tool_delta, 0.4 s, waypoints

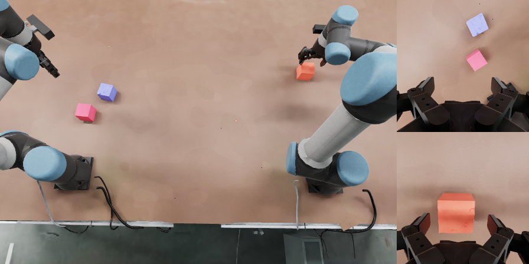R 501 975 651, 0 100 0, 99 0 -10, 85. L -543 755 495, -4 100 -3, 75 1 -67, 85. Camera 1060, -1 95 32, 100 1 0

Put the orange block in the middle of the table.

R496494552500500500500 L500500500
